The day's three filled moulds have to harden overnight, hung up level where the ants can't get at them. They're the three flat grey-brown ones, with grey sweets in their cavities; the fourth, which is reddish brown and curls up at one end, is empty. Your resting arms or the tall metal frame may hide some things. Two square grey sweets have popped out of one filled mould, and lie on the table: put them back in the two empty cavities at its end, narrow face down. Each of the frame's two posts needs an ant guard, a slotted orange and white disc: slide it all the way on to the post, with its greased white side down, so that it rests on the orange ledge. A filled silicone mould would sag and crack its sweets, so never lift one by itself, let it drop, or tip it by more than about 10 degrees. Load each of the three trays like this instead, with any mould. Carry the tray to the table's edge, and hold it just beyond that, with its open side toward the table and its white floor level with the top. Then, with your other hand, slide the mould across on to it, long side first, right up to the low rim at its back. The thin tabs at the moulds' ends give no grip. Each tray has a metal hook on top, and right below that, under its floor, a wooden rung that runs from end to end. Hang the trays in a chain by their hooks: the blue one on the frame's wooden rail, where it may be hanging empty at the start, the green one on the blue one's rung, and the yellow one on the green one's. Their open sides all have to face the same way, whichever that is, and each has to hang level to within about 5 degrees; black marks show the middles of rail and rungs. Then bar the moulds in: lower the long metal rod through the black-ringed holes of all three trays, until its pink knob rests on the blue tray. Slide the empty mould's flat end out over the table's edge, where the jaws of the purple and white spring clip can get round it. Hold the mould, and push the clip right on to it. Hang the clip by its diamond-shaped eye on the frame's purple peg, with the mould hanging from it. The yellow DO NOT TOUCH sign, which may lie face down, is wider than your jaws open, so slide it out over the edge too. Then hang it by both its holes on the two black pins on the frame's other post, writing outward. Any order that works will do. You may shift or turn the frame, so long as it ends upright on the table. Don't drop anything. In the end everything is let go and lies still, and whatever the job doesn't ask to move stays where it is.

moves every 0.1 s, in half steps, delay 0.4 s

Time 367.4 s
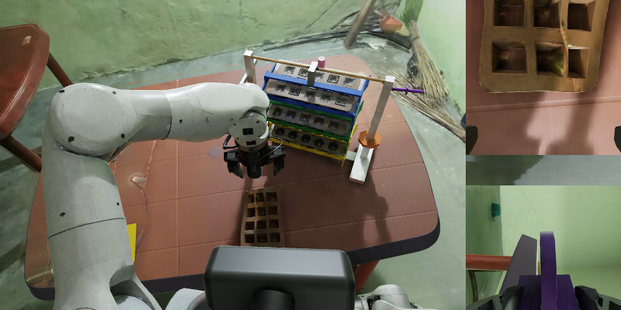C555 R496710278400499495501400499032e597655238 L490689361499600500400499500083e435582323

L501524504500500500474
L499530504500500498485
L499530506
L499520504
L501520504
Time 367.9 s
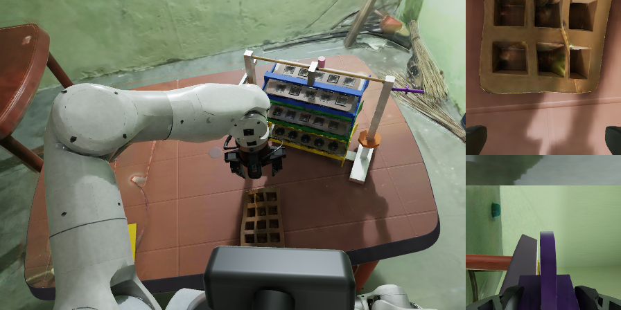C555 R496710278400499495501400499032e597655238 L490690362499600500400499500065e435583323

L501524506
L499528504
L499524504
L499520504
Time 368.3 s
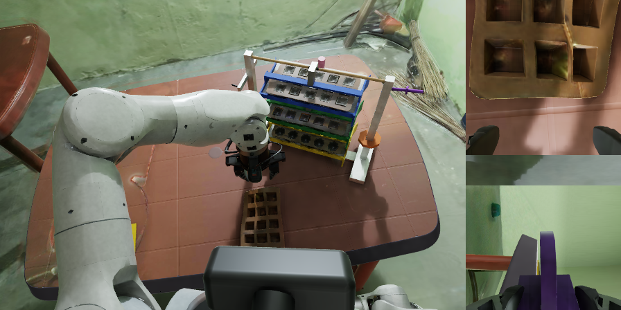C555 R496710278400499495501400499032e597655238 L490696362500600500400500500057e436586324

L499512504
L501512504
L501514504
L500516502
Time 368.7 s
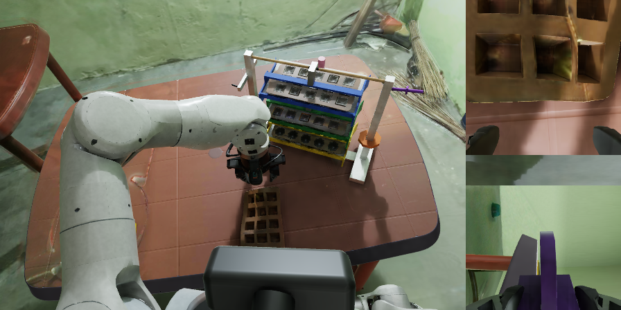C555 R496710278400499495501400499032e597655238 L490700363500600500400500500057e437589325

L498512502
L500512502
L500512502
L500512500
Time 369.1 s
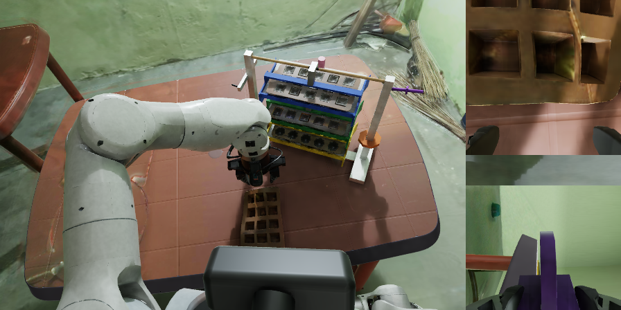C555 R496710278400499495501400499032e597655238 L491703364500600500400500500057e438591326

L498510500
L500510502
L500506502
L500506500
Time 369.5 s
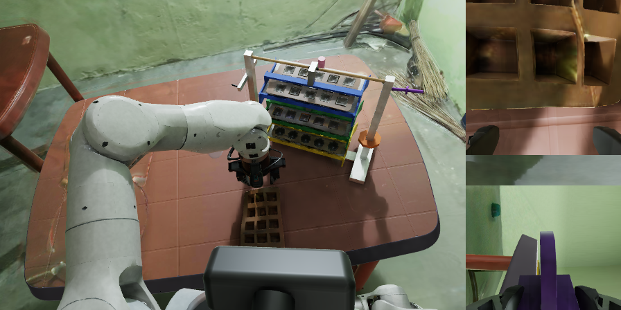C555 R496710278400499495501400499032e597655238 L491705364500600500400500500057e439593326

L498506502
L498508500
L500508500
L500508500
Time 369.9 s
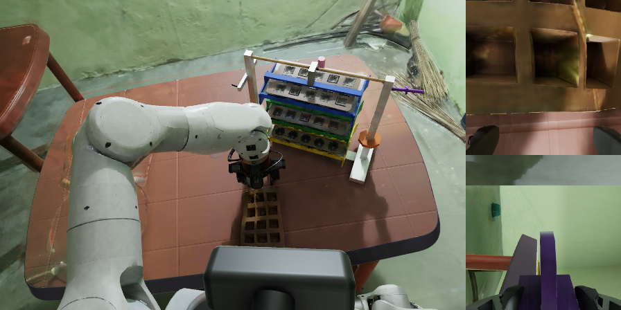C555 R496710278400499495501400499032e597655238 L491707364500600500400500500057e439594326

L500508502
L500506502
L500506500
L500506500
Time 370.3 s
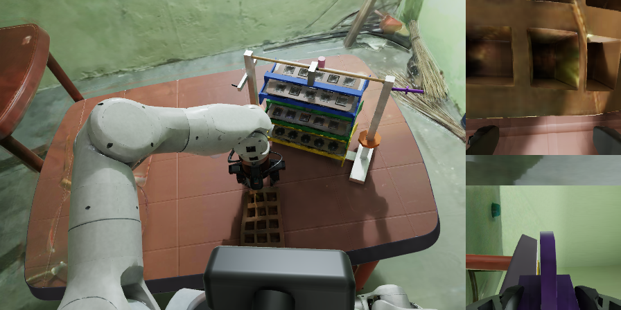C555 R496710278400499495501400499032e597655238 L490708364500600499400500500057e439594326

L500508500
L500508502
L498504502
hold
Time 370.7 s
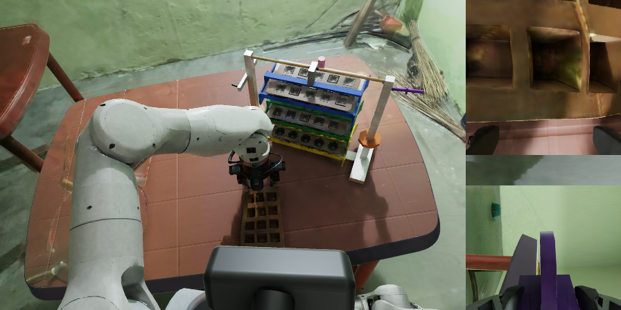C555 R496710278400499495501400499032e597655238 L490709364500600500400500500057e440595327

hold
hold
L498500488
L496500476500496500500
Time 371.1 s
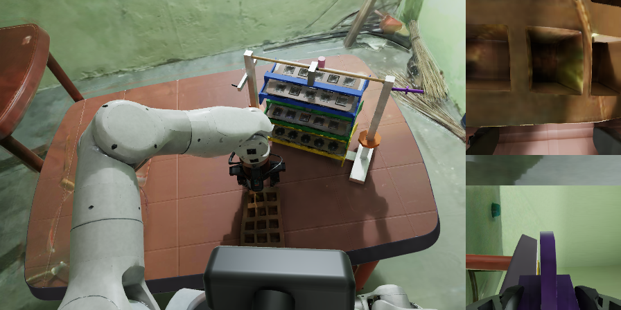C555 R496710278400499495501400499032e597655238 L491710364500600500400500500057e440596327

L495500470500494500500
L493500471500494502500
L493500473498496502500
L494500477498496500500
L492500479500494500500
L492500479500494500500
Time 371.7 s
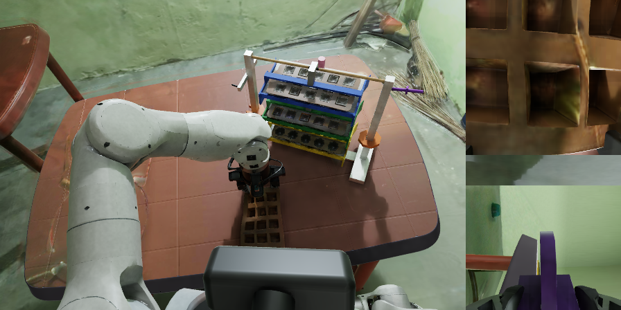C555 R496710278400499495501400499032e597655238 L490710360500600500400500497057e438595326

L494500481498494500500
L492502481498494500500
L493500485500494500500
L496500489
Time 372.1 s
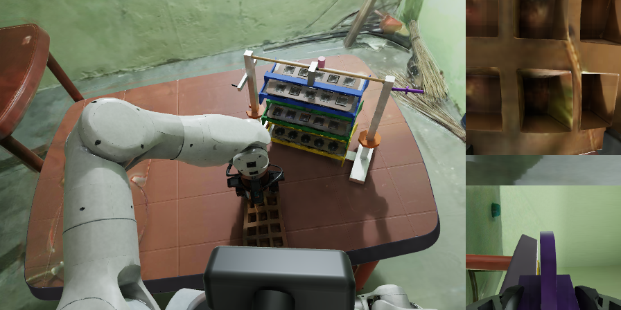C555 R496710278400499495501400499032e597655238 L489710356500600500400500493057e436593326

L498500490
L500500490
L500500488
L500500488
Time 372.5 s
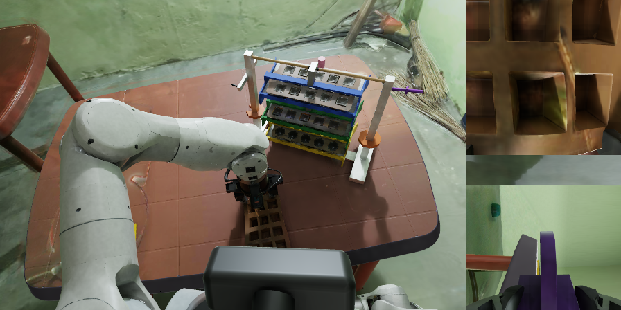C555 R496710278400499495501400499032e597655238 L488710353500600500401500490057e435593326

L499500492
L499500492
L499500494
L501500492
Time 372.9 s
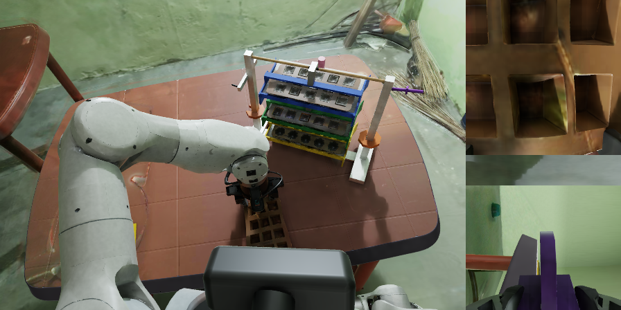C555 R496710278400499495501400499032e597655238 L488710351500600500401500489057e434592325

L501500492
L500500490
L499498492
L499498492
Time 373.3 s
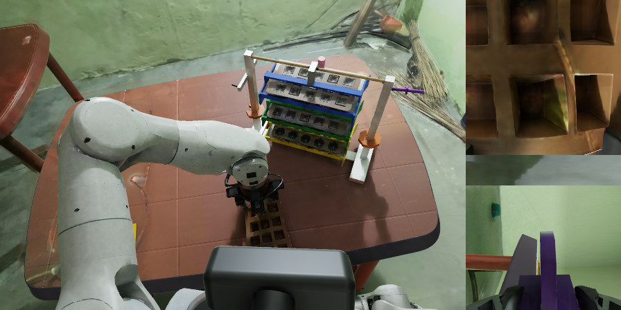C555 R496710278400499495501400499032e597655238 L488710349500600500401500489057e434592325

L501500492
L501500492
L501500492
L499500494
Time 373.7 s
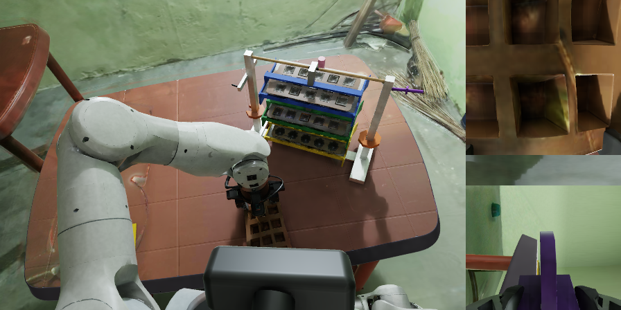C555 R496710278400499495501400499032e597655238 L488710348500600500401500489057e434592325

hold
hold
hold
hold
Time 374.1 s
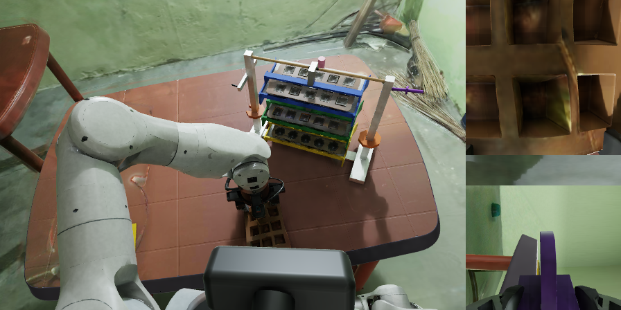C555 R496710278400499495501400499032e597655238 L489710347500600500401500489057e434592325

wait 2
R504500511
R508500521500496500490
R507498529
R508498531500496502490
R506498523500496502490
R504500520
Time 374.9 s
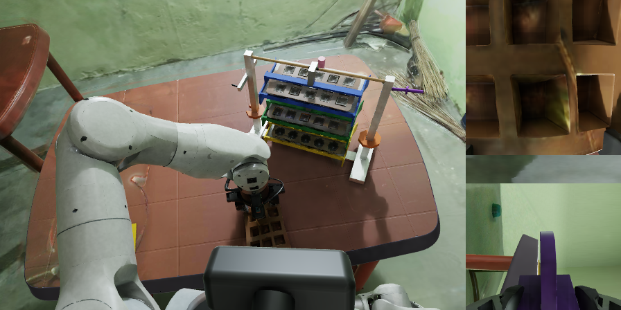C555 R496710279400500495500400499032e597655238 L488710346500600500401500489057e434592325

R501498514500496502490
R499498514
R499498514
R497498517
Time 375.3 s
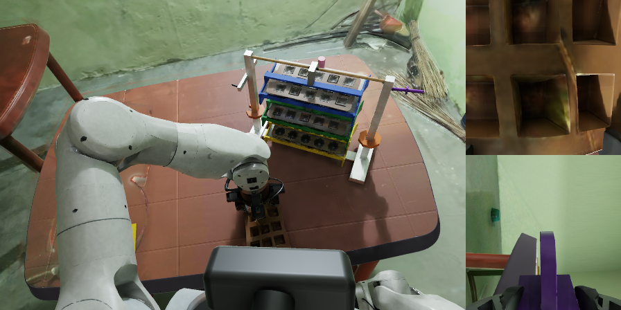C555 R498710284400499492501400499032e597657242 L488710346500600500401500489057e434592325

R495500519
R496498521
R495498519
R495498517
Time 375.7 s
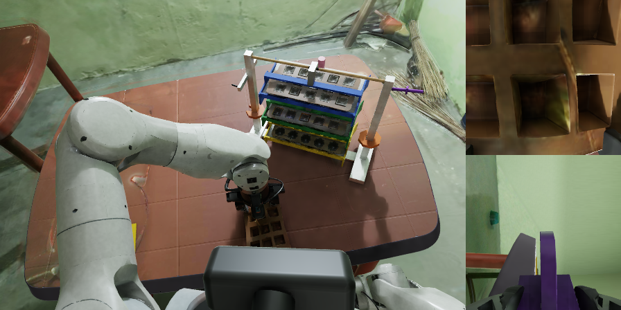C555 R498709287400499491501400499032e596658244 L488710346500600500401500489057e434592325

R496498513e503498518
R498498511e505496517
R499502508
R498502511
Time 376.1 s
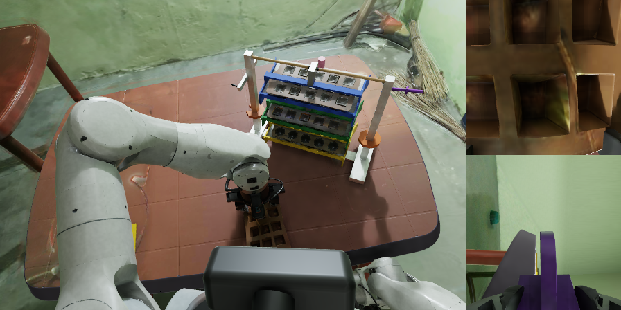C555 R497710291400499490501400499032e595659246 L488710346500600500401500489057e434592325

R496500511
R497498507
R497498507
R497498509
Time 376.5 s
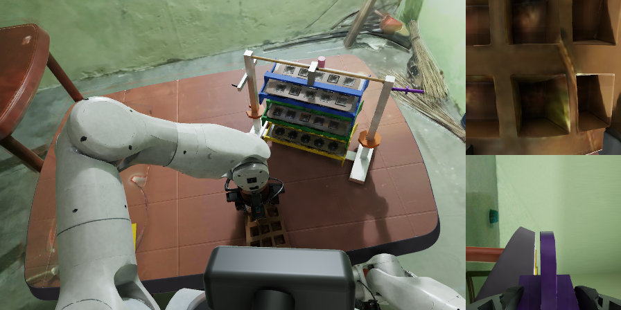C555 R497709293400498491502400499032e595659249 L488710346500600500401500489057e434592325

R497498509
R498498511e505496515
R496498513e505496515
R498498513
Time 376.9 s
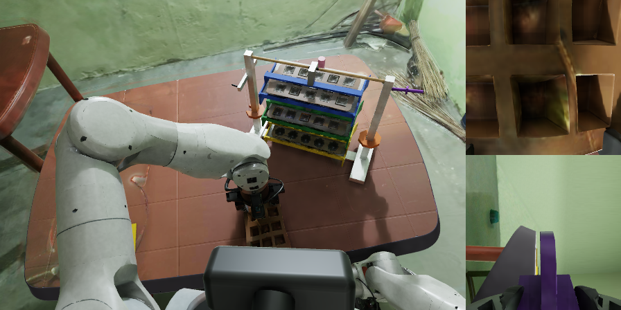C555 R497710294400499490501400499032e594659250 L488710347500600500401500489057e434592325

R499498514
R499498516
R499498516
R499498516
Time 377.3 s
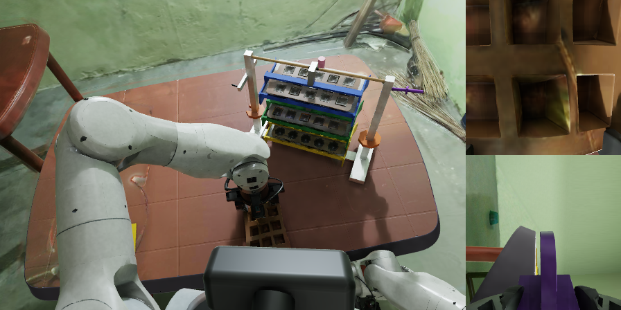C555 R497710295401498490502400500032e594659252 L488710347500600500401500489057e434592325

R499498516
R499498516
R500498512e504494511
R500498510e506494511
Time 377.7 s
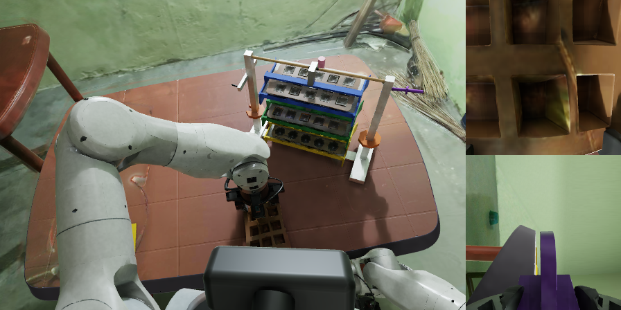C555 R496710296401498490502400500032e594659253 L488710347500600500401500489057e434592325

R501500508
R501498508
R501498508
R501498506
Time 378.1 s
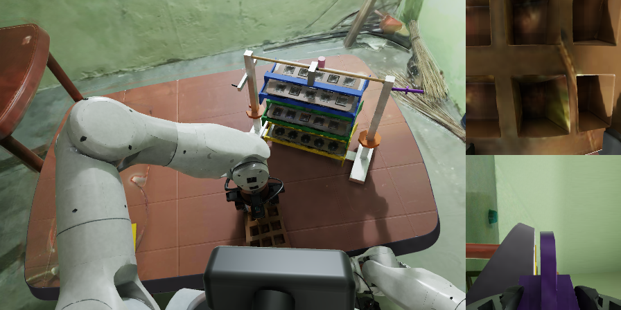C555 R496710297401498490502400500032e594659254 L488710347500600500401500489057e434592325

R501498506
R501498508
R501498508
R501498506
R501498506
R501498508
R501498508
R501500504 L499492508
R500500502 L497484517
R500500500500500500490 L496478525
R500496500 L496472525
R500490500 L494466525
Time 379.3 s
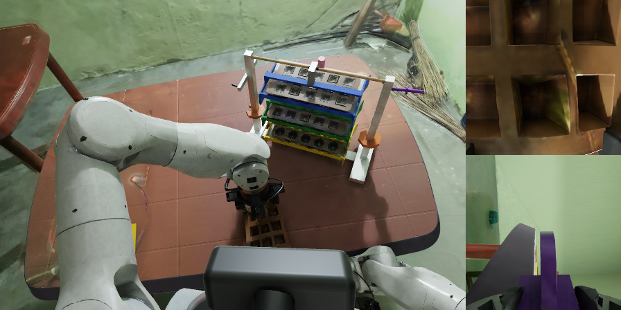C555 R496710297401498490502400500032e594659255 L488710347500600500401500489057e434591325

R500488500 L496464521
R498486500 L495464519
R498486500 L495464519
R498486500e510490508 L495466519
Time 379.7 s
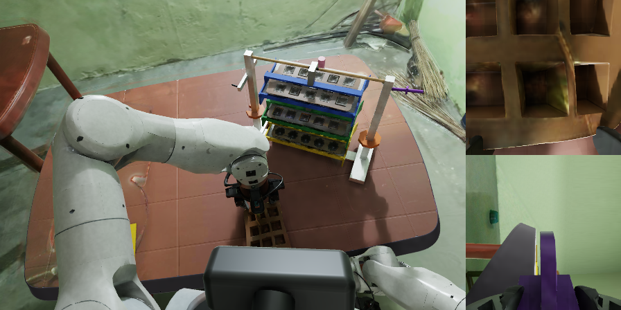C555 R496709297401499490501400500032e594658254 L488707348500600498401500490057e433590325

R500488500e510490508 L495468519
R500492498 L495476517
R498484500 L495474519
R498478500 L495468517
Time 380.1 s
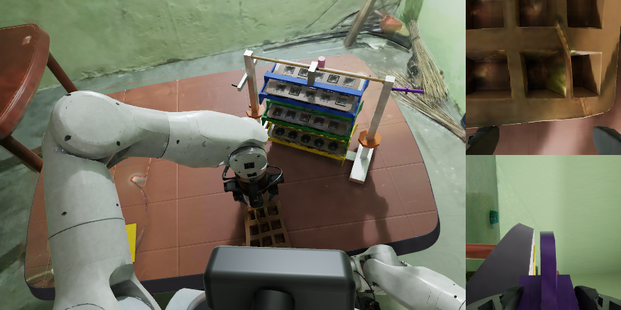C555 R496707297401498490502400500032e595657254 L488701349500600498401500490057e432586323

R498474500 L496464521
R498476500 L495464519
R498476500 L495464519
R498474500 L495464519
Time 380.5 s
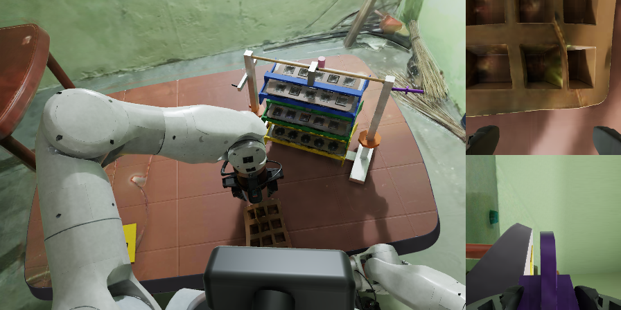C555 R496705297401499490501400500032e597656255 L488696349500600498401500490057e431584322

R498474500 L495464519
R500484500 L497476517
R500492500e505492507 L497488515
Re503494508 L496494513
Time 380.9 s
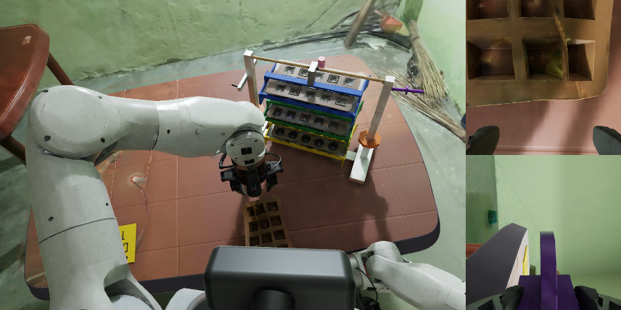C555 R496701297401499490501400500032e599654254 L488690350500600498401500490057e430581321

L496494513
L496494513
L496494513
L496494513
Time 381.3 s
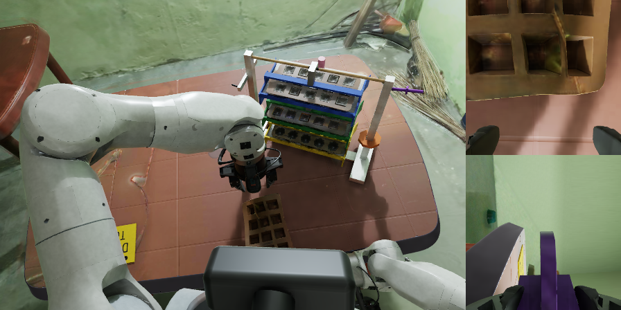C555 R496699297401498490502400500032e600652254 L488687351500600498401500490057e429579320

L496494511
L497496507
L499498504
L499500504
L499500504
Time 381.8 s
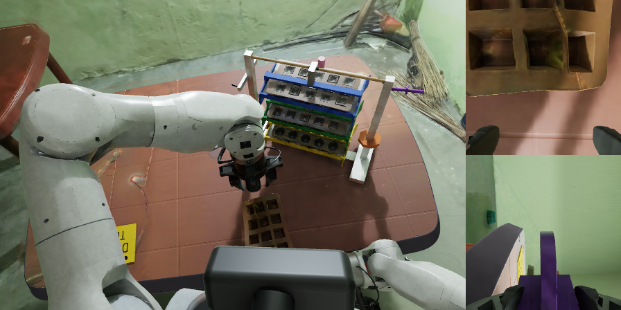C555 R496698297401498490502400500032e600652254 L488687352500600499401500489057e429579320

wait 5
R500498502498502502490e499502494
R501490506497512507490e498504480
R506482513494524513490e497506460
R517478515491532518490e496506444
R534478520489540520490e495504430
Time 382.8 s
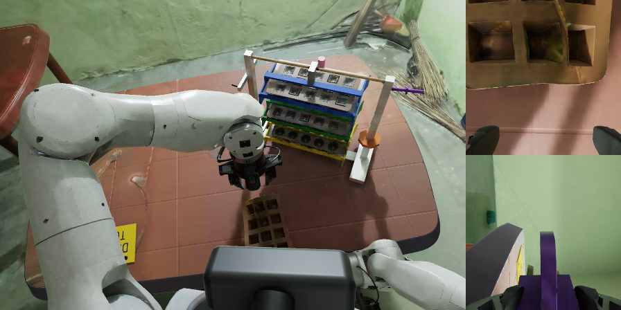C555 R496698297401498490502400500032e600652254 L488687353500600500401500489057e429579320

R551482523489546520490e495496420
R567488522489550516490e496488413
R581496518490552512490e496480413
R587502511489550506490e497472419
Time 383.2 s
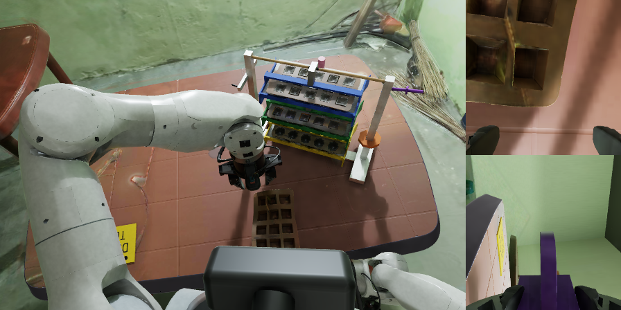C555 R498694301401488509512401502032e600653245 L488687353500600500401500489057e429579320

R588506504490544502490e499468427
R581506497492536499490e497468442
R566506494494528499490e498474456
R542504494496516499490e499482474
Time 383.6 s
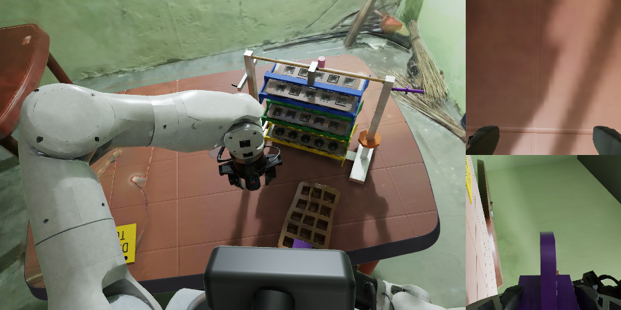C555 R513692306413479544524403502032e599651230 L488687353500600500401500489057e429579320

R518502497498506500490e500492490
R504500499
R502500500
hold
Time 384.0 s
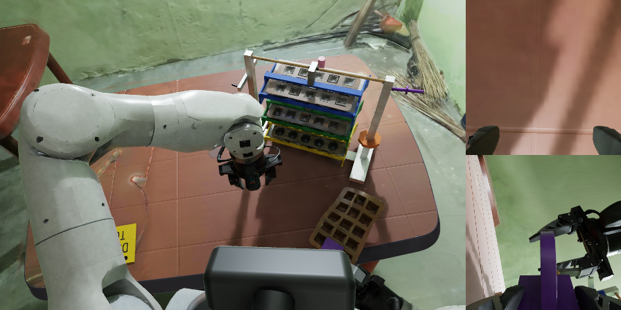C555 R527693306425482564525403501032e599645219 L488687353500600500401500489057e429579320

hold
R504496509502504500490e498502500
R511482537506514501490e492510499
R522460575511526506490e484522501
R540436609516538511490e474532505
R560414629517548515490e467540506
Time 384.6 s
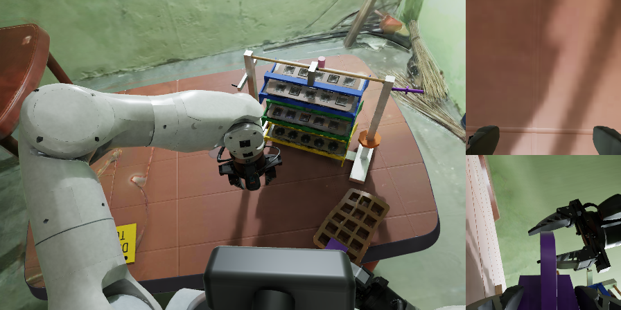C555 R528693306427482566525403501032e599645218 L488687353500600500401500489057e429579320

R580398638516556521490e459546509
R600386636516560530490e452554517
R619382627513562538490e447556524
R634384610508562545490e443558531
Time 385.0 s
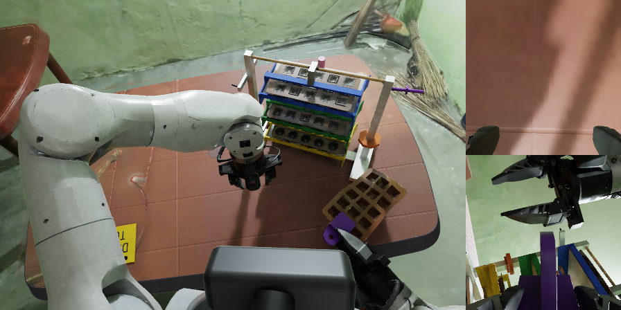C555 R535684323444473579529405488032e595650218 L488687353500600500401500489057e429579320

R638396589504558554490e437556536
R632412567501550563490e433552543
R617430550500540567490e432548549
R596448537501528571490e432542553
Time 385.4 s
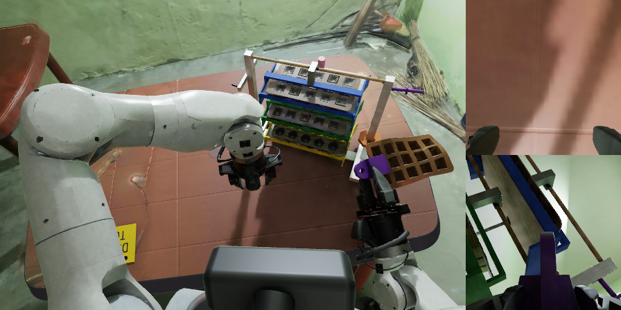C555 R558663350492460591540415466032e585660222 L488687353500600500401500489057e429579320

R571462532501518571490e433536555
R544470529500508569490e435528555
R517474525502498565490e438522552
R498474521504492558490e445516547
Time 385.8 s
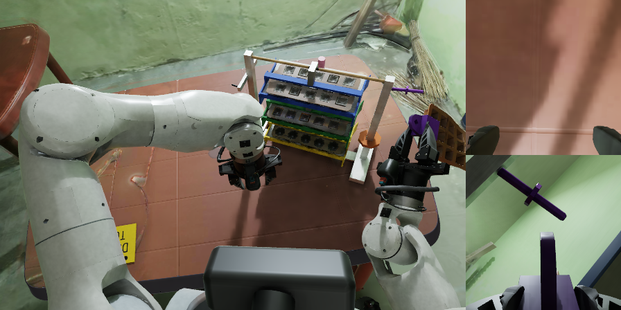C555 R583649363539471587561438452032e572670230 L488687353500600500401500489057e429579320

R487474519505490550490e453510543
R482472515507490539490e462506535
R484476511507490527490e470504526
R491484506503494516490e482502515
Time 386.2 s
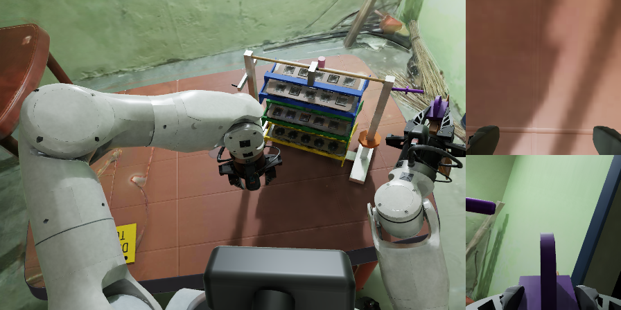C555 R590646369550496586583473451032e559676241 L488687353500600500401500489057e429579320

R500492500501500506490e493500507
R502494500
hold
hold
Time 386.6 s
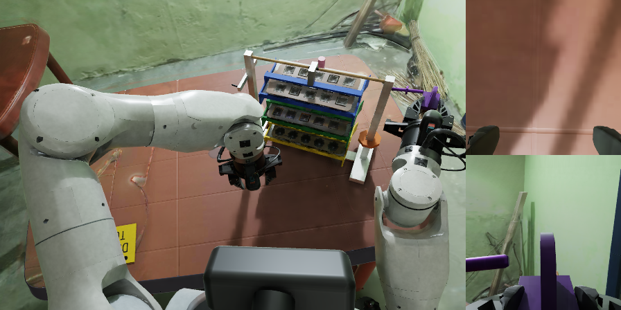C555 R586642372543506590590496457032e552677247 L488687353500600500401500489057e429579320

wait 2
R494500501
R489502504502498502490
R485502507
R487506504
R489504504
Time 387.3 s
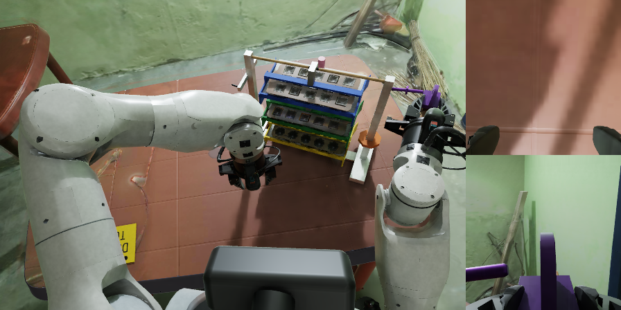C555 R586641372544506590590498457032e551677248 L488687353500600500401500489057e429579320

R491504504
R491504506
R494502503
R496502503
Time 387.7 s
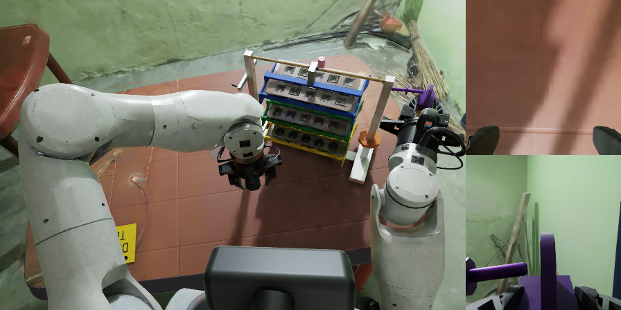C555 R584641373543505590590499457032e550677248 L488687353500600500401500489057e429579320

R494502503
R494502503
R494502503
R494502503
